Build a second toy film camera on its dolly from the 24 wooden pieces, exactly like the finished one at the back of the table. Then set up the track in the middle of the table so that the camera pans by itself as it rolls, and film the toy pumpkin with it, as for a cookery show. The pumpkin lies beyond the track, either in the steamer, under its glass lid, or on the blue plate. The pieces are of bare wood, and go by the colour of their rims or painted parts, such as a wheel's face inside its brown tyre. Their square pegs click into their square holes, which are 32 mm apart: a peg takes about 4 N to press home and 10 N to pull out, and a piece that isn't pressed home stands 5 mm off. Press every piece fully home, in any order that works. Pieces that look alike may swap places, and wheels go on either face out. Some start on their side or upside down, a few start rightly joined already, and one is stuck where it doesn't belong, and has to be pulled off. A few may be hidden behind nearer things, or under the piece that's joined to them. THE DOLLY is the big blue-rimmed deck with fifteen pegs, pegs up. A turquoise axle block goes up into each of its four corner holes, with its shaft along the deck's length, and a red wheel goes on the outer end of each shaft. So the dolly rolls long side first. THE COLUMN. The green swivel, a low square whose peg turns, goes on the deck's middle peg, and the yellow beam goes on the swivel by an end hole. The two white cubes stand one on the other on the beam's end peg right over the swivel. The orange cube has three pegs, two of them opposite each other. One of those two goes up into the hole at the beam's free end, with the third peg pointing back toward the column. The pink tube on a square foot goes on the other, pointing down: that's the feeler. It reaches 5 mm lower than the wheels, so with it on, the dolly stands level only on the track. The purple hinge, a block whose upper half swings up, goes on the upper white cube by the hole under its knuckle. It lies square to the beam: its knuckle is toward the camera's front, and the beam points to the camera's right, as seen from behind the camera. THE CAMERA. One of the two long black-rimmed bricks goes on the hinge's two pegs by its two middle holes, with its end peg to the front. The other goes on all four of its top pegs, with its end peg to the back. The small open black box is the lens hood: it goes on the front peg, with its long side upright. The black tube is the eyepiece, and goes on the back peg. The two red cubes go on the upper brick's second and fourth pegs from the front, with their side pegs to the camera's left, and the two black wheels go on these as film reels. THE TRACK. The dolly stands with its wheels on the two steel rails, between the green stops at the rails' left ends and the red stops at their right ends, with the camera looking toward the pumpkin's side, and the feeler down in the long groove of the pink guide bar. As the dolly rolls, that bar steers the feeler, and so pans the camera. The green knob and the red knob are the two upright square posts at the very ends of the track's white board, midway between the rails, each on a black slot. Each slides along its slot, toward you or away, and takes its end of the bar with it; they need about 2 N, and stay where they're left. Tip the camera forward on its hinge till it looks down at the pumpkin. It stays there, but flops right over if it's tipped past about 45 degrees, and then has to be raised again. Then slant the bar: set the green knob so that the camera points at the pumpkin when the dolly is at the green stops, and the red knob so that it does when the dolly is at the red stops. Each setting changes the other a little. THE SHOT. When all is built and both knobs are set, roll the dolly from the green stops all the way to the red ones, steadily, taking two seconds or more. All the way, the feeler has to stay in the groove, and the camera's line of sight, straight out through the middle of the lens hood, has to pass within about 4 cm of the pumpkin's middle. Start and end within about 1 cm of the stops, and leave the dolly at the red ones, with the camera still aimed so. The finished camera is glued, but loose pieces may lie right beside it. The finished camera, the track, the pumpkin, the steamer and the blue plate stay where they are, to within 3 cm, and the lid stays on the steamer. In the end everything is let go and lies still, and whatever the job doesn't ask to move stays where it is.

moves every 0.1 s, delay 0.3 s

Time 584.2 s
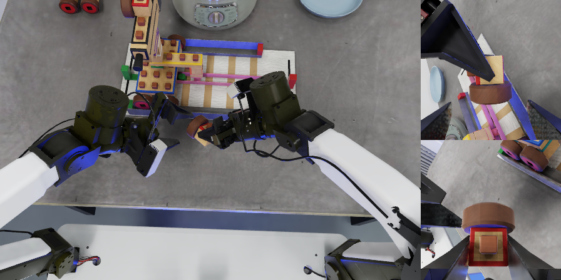C570 R491659315420559511555565553031 L484653316573560532457577453070

L506506505
L506507505
L505506505
L505505504
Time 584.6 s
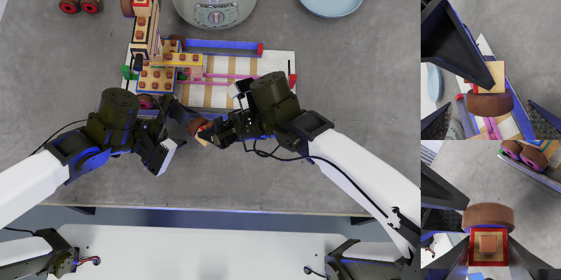C570 R491659315420559511555565553031 L487656317573560533458577452070

L505505504
L505504504
L503503504
L502502503
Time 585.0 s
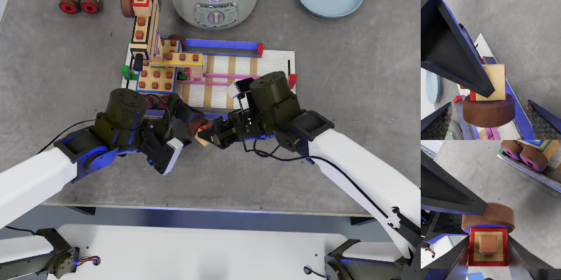C570 R491659315420559511555565553031 L490658318573560533458577452070

L501500503499498500460
L500500502499498500460
L500500502500499500460
L500501502500499500460
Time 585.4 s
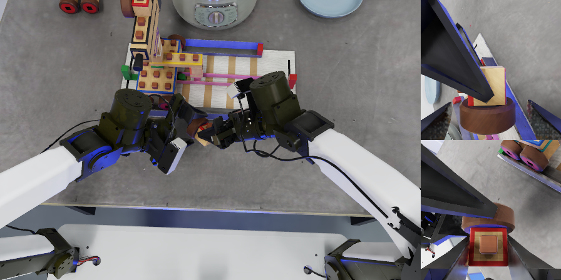C570 R491659315420559511555565553031 L491659318573560533458577451063

L500500502500499500460
L500500502500499500460
hold
hold
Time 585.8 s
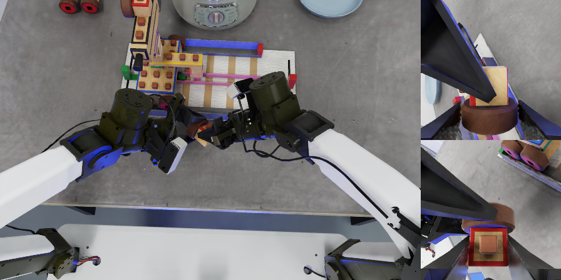C570 R491659315420559511555565553031 L491659319573560533458577451051

hold
hold
R500500500500500500514
R500500500500500500513
R500500500500500500510
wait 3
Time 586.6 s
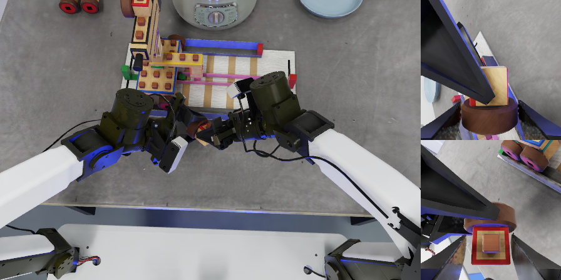C570 R491659315420558511555565553042 L491660319572561533459576450051

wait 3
R501500500
R502500499
R505497499
R508496499
R512493498
R515489497
R516488497 L499496500
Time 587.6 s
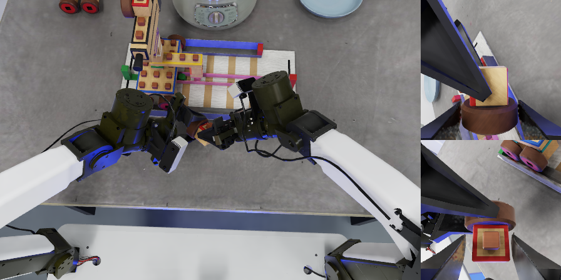C570 R492658315420558512555565553042 L491659319572561534459576450051

R515490497 L498493502501499499490
R511494497 L493483506505497498490
R507496498 L489475511507494498490
R503499499 L486469516509492497490
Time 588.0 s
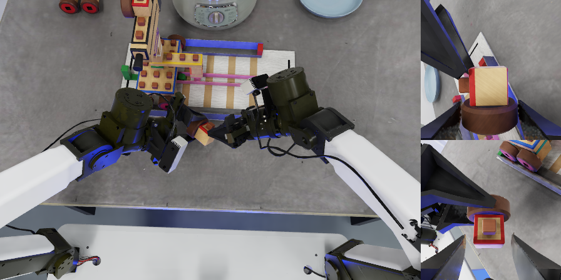C570 R498654315420558512555565553042 L491658319572560534459577451051

R502499499 L484470517509491498490
L484471517509490498490
L483470517509490498490
L482470518510490497490
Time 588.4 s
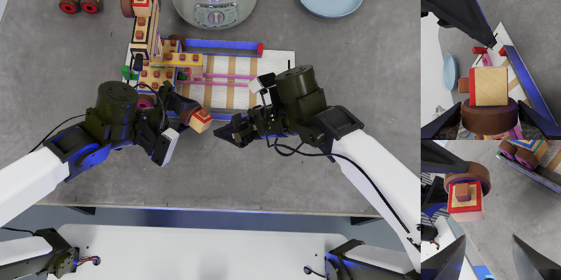C570 R500653314420558511555565553042 L487648323572553544466583455051

L483470518510490497490
L482470519511489497490
L481469521512488497490
L483473519511489497490
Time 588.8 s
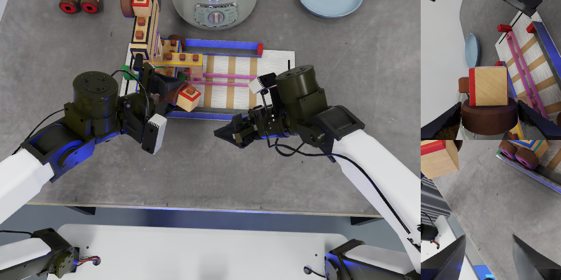C570 R500653314420559511555565553042 L482638329569546556473588461051

L481474520511489496490
L478474522513488496490
L483479517511490497490
L482481518512489496490
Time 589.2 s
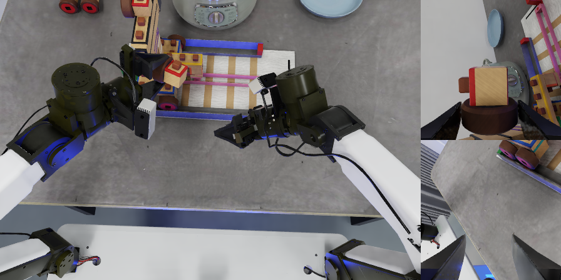C570 R500652314420558511555565553042 L476627336562533571482594472051

L477483522513487496490
L474484525514485495490
L477487522513486495490
L482491517510489497490
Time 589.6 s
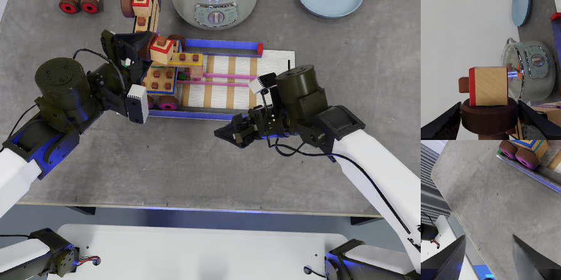C570 R500652314420558511555565553042 L469619344554518582490598484051

L485496514509491497490
L486500512508492497490
L487502511506493498490
L491500506504495498490
